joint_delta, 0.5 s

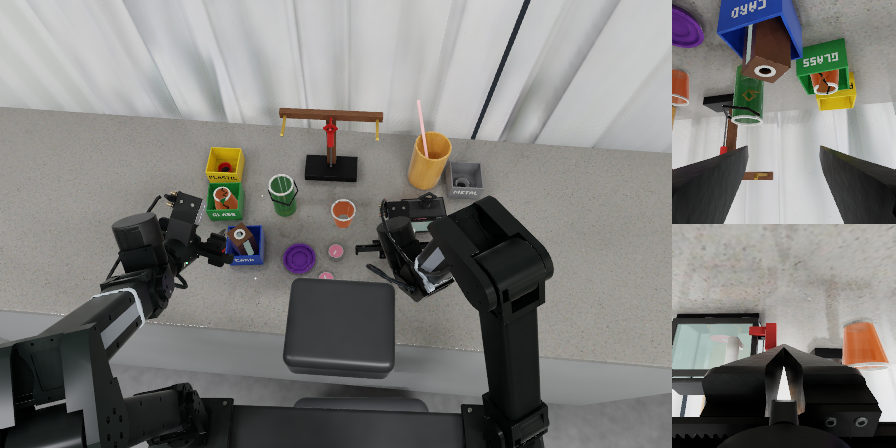R joints 28 123 42 36 16 17, 393 -101 56, 71 5 -71, -7 100 0, 0. L joints 14 80 26 12 24 22, 337 264 183, 74 -23 -63, 30 95 0, 55. Camera -17 17 920, 45 1 -89, 2 -100 0

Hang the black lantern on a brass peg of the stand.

R461373405564494454550 L500500500500500500501
